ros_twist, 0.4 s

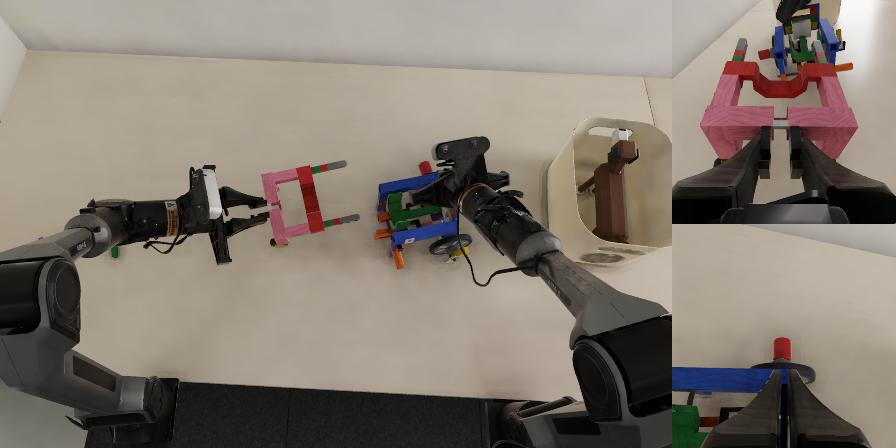R 399 -169 125, 67 18 -72, 27 -96 1, 4. L 310 148 133, 33 -83 -46, -94 -28 -18, 28. Camera -3 0 878, 37 2 -93, 6 -100 0

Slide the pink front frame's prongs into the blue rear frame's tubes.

right_twist: {linear: {x: 0.000, y: 0.000, z: 0.000}, angular: {x: 0.00, y: 0.00, z: 0.00}}
right_gripper: {position: 0.000}
left_twist: {linear: {x: -0.034, y: -0.078, z: -0.043}, angular: {x: 0.01, y: 0.23, z: -0.05}}
left_gripper: {position: 0.000}
